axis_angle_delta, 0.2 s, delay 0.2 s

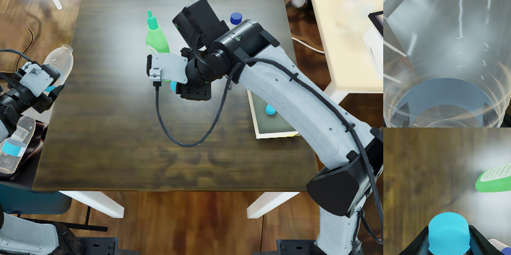R 357 42 229, 29 44 -85, 95 1 32, 31. L 433 402 144, 85 -26 -45, -49 -71 -51, 60. Camera -3 7 749, 43 1 -90, 1 -100 -1

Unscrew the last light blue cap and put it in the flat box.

right position: 1.0 -4.2 -1.8; rotation: -0.23 0.41 -0.88 12.1; gripper: 2.0
left position: 0.6 5.4 -0.6; rotation: -0.20 0.78 0.60 8.7; gripper: 5.0
